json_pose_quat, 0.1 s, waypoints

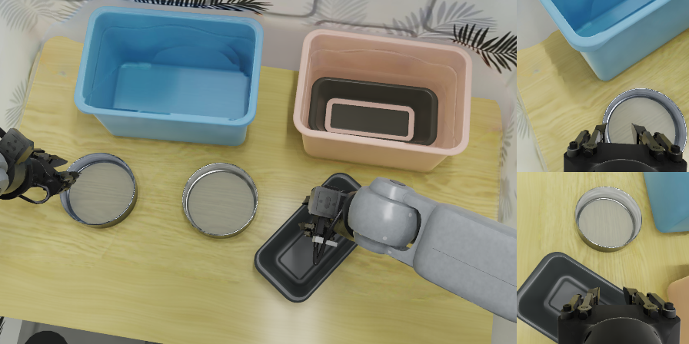R 440 -61 112, 16 33 -93, 99 -4 16, 37. L 458 379 106, 37 -16 -91, -52 -85 -6, 37. Camera 164 -23 1226, 29 5 -96, 16 -99 0
{"right": {"position": [0.440, -0.061, 0.112], "rotation": [0.060, -0.701, -0.689, -0.176], "gripper": 0.037}, "left": {"position": [0.458, 0.379, 0.106], "rotation": [0.027, 0.940, -0.269, 0.206], "gripper": 0.037}}

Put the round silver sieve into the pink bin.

{"right": {"position": [0.451, -0.040, 0.112], "rotation": [0.062, -0.754, -0.629, -0.178], "gripper": 0.038}, "left": {"position": [0.449, 0.369, 0.117], "rotation": [0.033, 0.943, -0.266, 0.198], "gripper": 0.038}}
